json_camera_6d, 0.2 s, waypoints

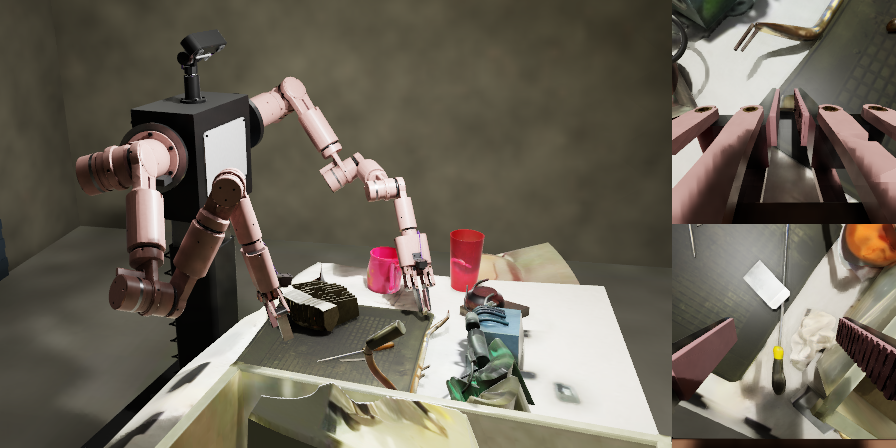R -108 223 1463, 29 92 26, 34 16 -93, 81. L 232 214 1881, 18 96 -23, -95 10 -30, 13. Camera 885, 0 -94 -34
{"right": {"position": [-0.108, 0.223, 1.463], "rotation": [0.896, -0.355, 0.265, 0.337, 0.157, -0.928], "gripper": 0.081}, "left": {"position": [0.232, 0.214, 1.881], "rotation": [0.265, -0.271, -0.926, -0.948, 0.104, -0.301], "gripper": 0.013}}

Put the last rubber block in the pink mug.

{"right": {"position": [-0.108, 0.223, 1.463], "rotation": [0.896, -0.355, 0.266, 0.337, 0.157, -0.928], "gripper": 0.081}, "left": {"position": [0.221, 0.169, 1.892], "rotation": [0.299, -0.233, -0.925, -0.936, 0.118, -0.332], "gripper": 0.000}}
